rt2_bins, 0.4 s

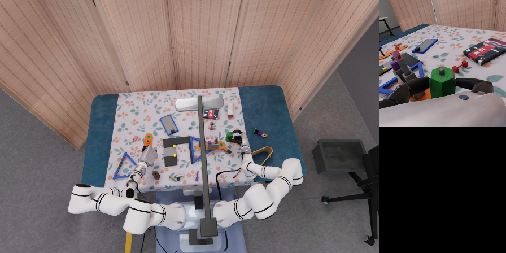R 458 -235 112, 58 78 -25, 75 -62 -23, 35, tips -9 95 124, -21 123 149, -26 82 95, -39 82 75, -56 86 66. L 358 274 122, 19 19 -96, 73 -68 1, 44, tips 18 90 121, 37 133 141, 39 81 90, 54 82 79, 65 87 60. Camera -110 31 1359, 46 -1 -89, -7 -100 -2

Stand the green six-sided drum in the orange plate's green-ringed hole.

0 117 151 128 110 107 154 255 128 128 128 128 128 128 128 128 128 128 128 128 128 128 128 128 128 128 128 128 128 129 128 128 128 128 128 128 128 128 128 128 128 128 128 128 128
